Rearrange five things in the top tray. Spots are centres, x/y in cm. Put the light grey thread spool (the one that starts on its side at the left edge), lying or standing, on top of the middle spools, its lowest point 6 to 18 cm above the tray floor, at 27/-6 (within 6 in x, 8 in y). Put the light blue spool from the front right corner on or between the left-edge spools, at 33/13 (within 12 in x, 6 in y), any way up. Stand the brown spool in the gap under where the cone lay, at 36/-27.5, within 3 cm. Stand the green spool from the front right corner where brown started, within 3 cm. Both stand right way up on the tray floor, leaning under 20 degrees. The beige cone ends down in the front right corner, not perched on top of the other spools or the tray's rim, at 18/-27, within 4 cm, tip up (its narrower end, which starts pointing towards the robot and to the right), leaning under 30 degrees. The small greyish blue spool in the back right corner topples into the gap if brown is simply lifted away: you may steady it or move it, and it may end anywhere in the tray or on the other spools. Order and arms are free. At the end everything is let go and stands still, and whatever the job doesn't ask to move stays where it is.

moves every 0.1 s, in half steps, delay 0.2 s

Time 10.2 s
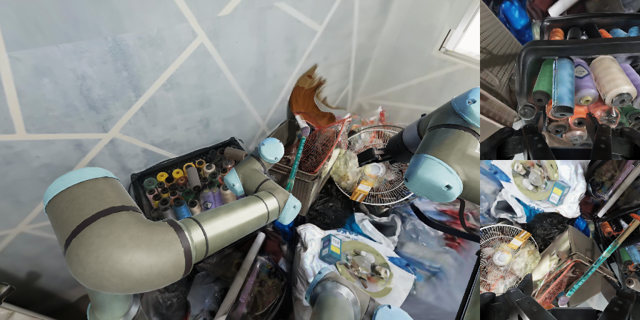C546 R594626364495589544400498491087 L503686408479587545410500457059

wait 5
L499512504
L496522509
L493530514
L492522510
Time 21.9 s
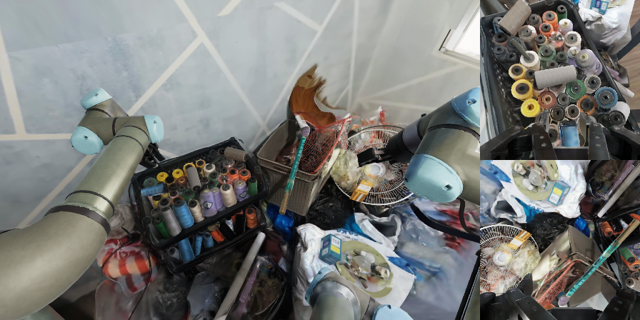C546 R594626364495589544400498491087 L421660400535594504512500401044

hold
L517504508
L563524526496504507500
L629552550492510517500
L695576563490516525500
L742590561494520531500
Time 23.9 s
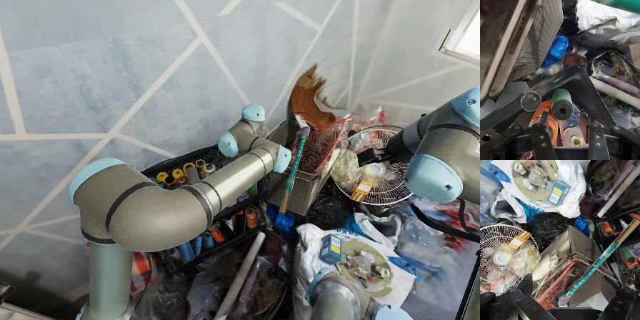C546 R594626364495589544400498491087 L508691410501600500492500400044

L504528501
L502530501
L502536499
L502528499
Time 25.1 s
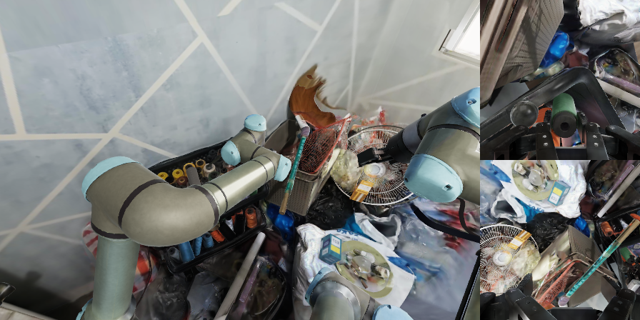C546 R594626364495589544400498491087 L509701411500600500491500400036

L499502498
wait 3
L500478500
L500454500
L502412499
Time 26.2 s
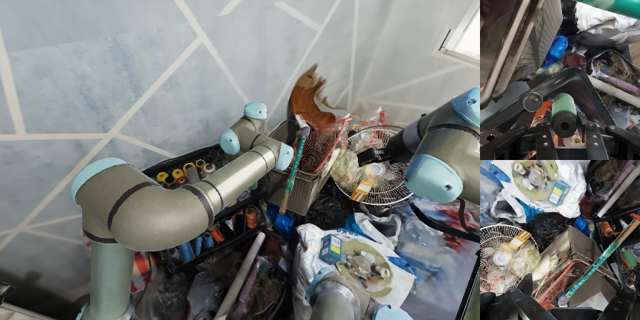C546 R594626364495589544400498491087 L509686411500600500491500400036

L453394494
L442418493
L451434495
L472466495
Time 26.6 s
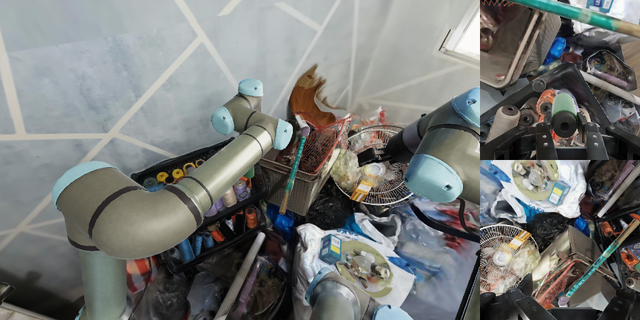C546 R594626364495589544400498491087 L504666410500600500491500400036

L487484499
hold
hold
L460494505
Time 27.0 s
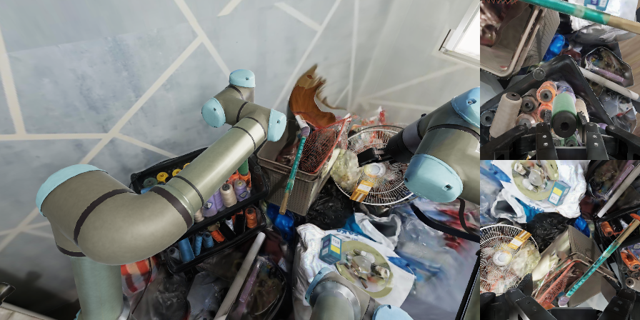C546 R594626364495589544400498491087 L499660409500600500491500400036

L359482507500496500490
L232468496502490499490
L288474491502492499490
L259474466502492499490
L236476434500492500490
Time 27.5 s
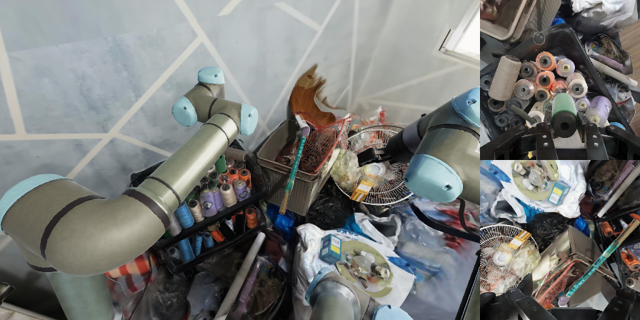C546 R594626364495589544400498491087 L470657409500600500494500400036

L270480440500492500490
L331486434502494499490
L386494448
L406492457
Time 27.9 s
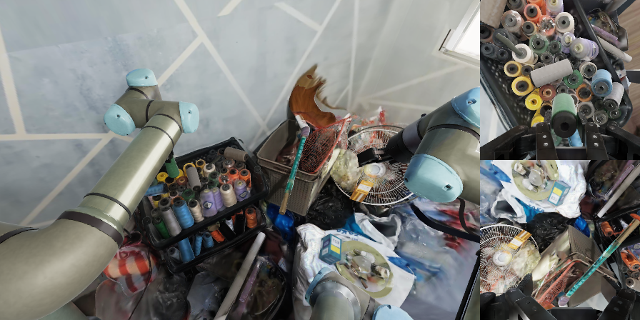C546 R594626364495589544400498491087 L429653400500600501499501400036

L481496491
hold
hold
hold
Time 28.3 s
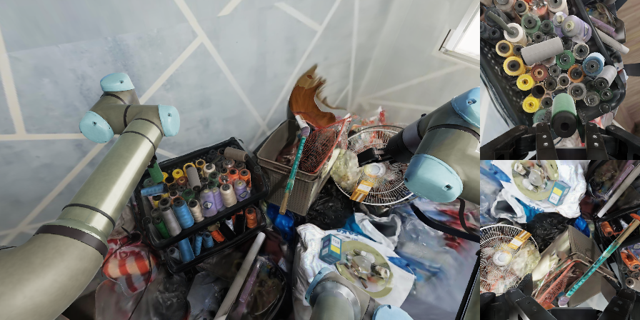C546 R594626364495589544400498491087 L416652394500600501500501400036

R500500508500498500500
R497502534502492501500
R492506570507484502500
R483512606511476503500
R468522635514468505500
R448534659514462505500
R421552675516458506500
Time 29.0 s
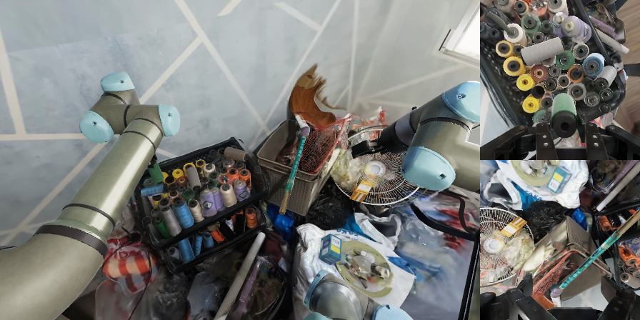C546 R592628378488587548402498480087 L416652394500600501500501400036

R391570681517454508500
R361588676519452509500
R334604661518450512500
R313620637518450512500
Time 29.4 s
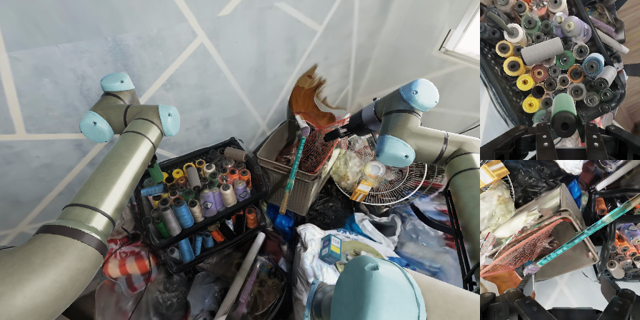C546 R576638410471581551411497454087 L416652394500600501500501400036

R299628608516450512500
R295632578515454510500
R301630547513458511500
R319622522511464510500
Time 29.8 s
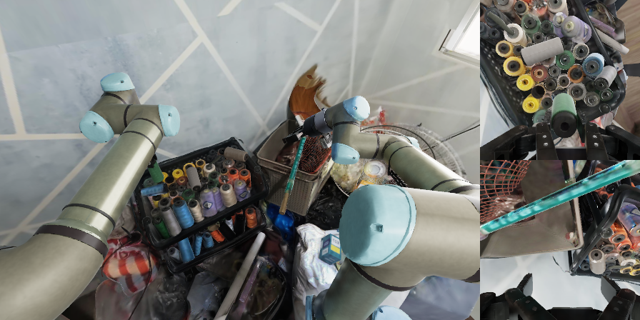C546 R542660434450573547430498429087 L416652394500600501500501400036

R348604504509468510500
R385578496506476507500
R430548494503486505500
R470520498502494501500
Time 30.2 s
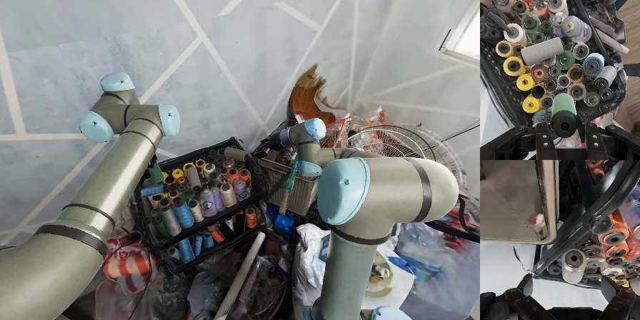C546 R510682438436566539448499415087 L416652394500600501500501400036

R494506500
hold
hold
hold
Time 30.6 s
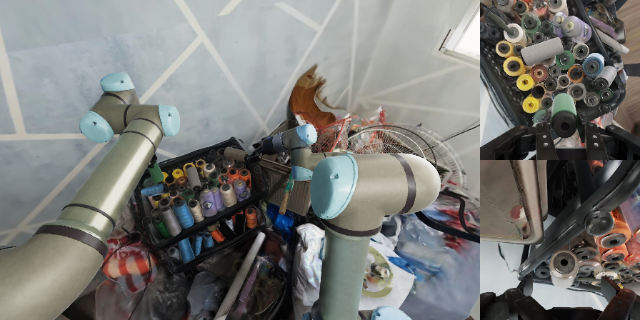C546 R504686438433565537452500412087 L416652394500600501500501400036

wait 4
R493508504500500500491
R484516509498500501491
R479522514498500501492
R483518513
R485518512500500500492
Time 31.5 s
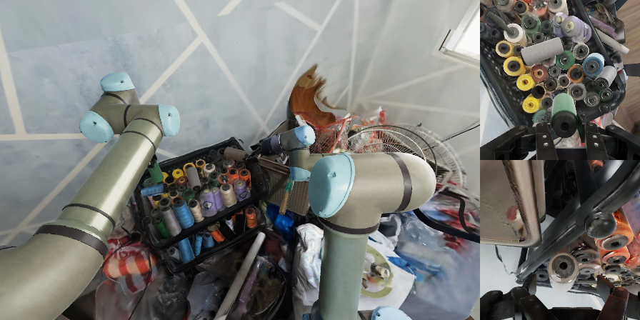C546 R502688439433565536452499412079 L416652394500600501500501400036

R483518513500500500491
R481520515500502500492
R483516513
R488512509
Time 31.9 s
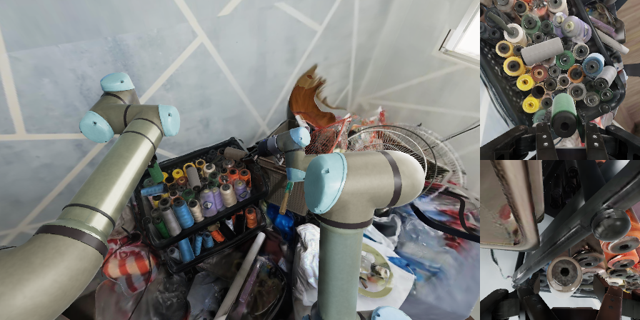C546 R499692441433565536452499412070 L416652394500600501500501400036

R491508506
R495504505500500500460
R497500505500500500460
R501498502500500500460
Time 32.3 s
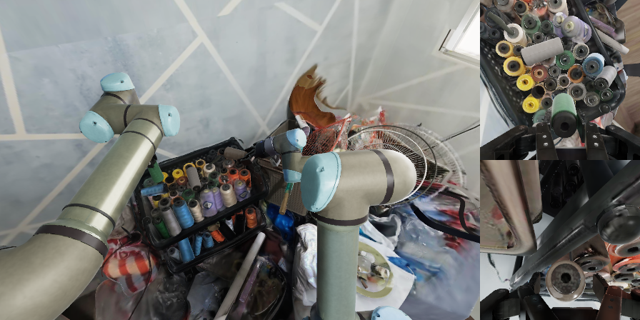C546 R497694442433565536452499412070 L416652394500600501500501400036

R501498502502500499460
R501498502502500499460
R501498502500500500460
R500500500500500500460
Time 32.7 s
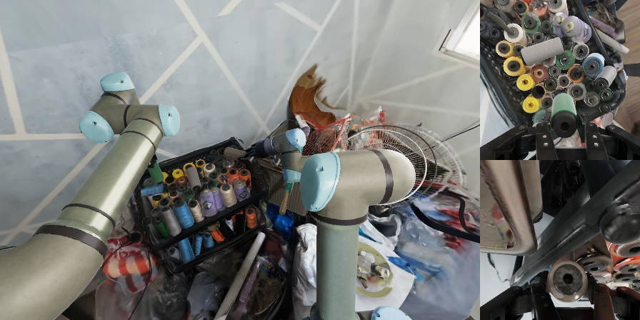C546 R497694442433565536452499412048 L416652394500600501500501400036

hold
hold
hold
hold
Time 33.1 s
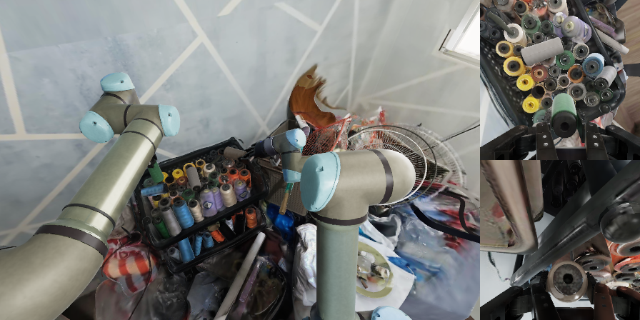C546 R497694442433564536452499412048 L416652394500600501500501400036

R506478498
R509456495
R514438490499500496490
R513438486498498494490
R515450479492496479490
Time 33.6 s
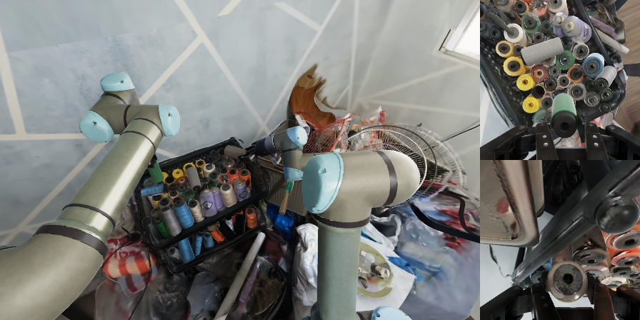C546 R498690442433565536452499412048 L416652394500600501500501400036

R512458474489496468490
R510466468485494460490
R510468466486494462490
R512470466486494462490
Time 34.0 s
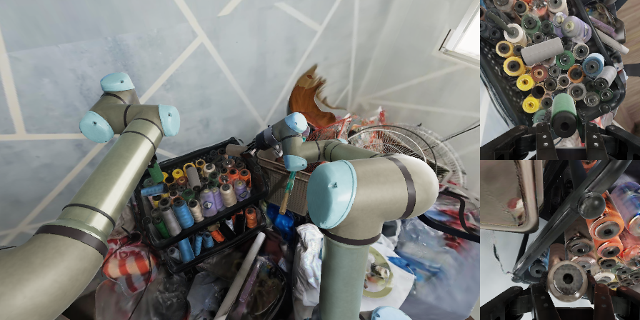C546 R500682437442576530454500411049 L416652394500600501500501400036

R512470466487494460490
R512468466487494460490
R510468466485494460490
R509468464485494460490
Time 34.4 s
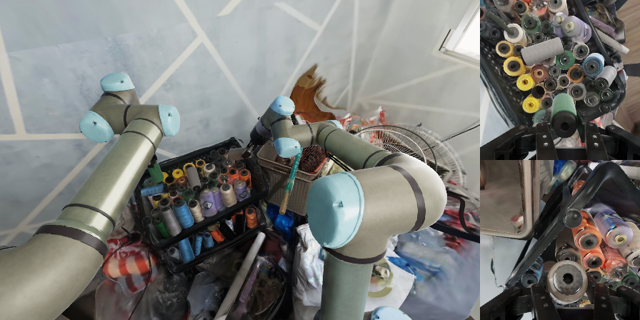C546 R502678431463591520458503409049 L416652394500600501500501400036

R510470466485494460490
R512474466485494460490
R512472466485494460490
R511472464485494460490
